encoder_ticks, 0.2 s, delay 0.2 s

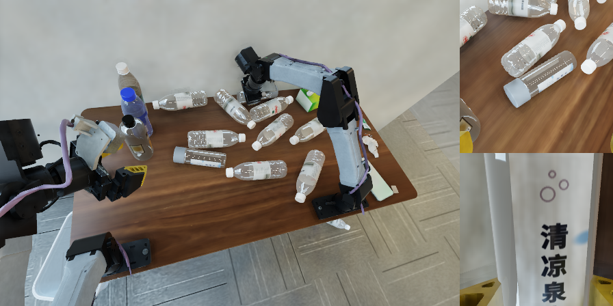R joints 25 139 116 -48 17 109, 510 -174 41, 40 -13 -91, -92 -10 -39, 42. L joints 1 40 53 -64 46 37, 165 249 269, 46 -71 -53, -82 -57 6, 79. Camera -69 145 687, 43 -23 -87, -24 -96 13
2338,3632,3369,1498,2241,3285,42,2061,2499,2651,1325,2576,2469,79

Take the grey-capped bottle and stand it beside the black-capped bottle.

2341,3455,3220,1533,2252,3213,36,2061,2499,2651,1325,2576,2469,79
